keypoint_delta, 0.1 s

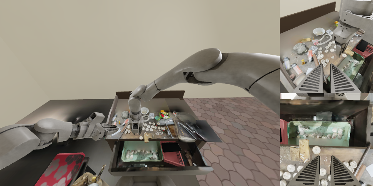R -34 614 363, 0 100 0, -100 0 -2, 31. L -175 507 332, 51 71 49, 70 0 -72, 19. Base. Camera 662, -1 55 84, 100 2 0

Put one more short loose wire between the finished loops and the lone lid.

R500500499504499499495499500 L500500500503500497497500504 B500500500
